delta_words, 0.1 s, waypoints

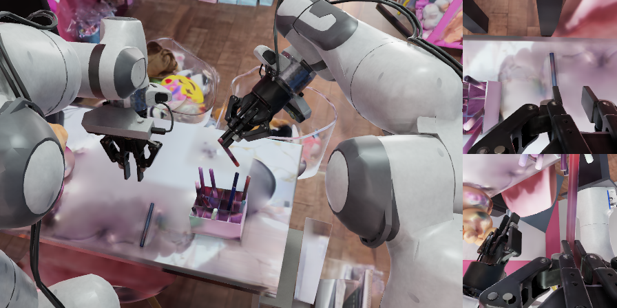R -12 688 577, -69 52 -50, 57 -3 -82, 9. L -222 778 553, -4 92 -39, -98 4 20, 28. Camera 969, 0 79 62, 100 0 0

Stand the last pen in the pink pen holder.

R right 14 up 5 near 33 tipnear 4 cw 7 tipleft 10 close 9 L right 4 down 64 away 16 tipnear 10 ccw 3 tipleft 4 close 1
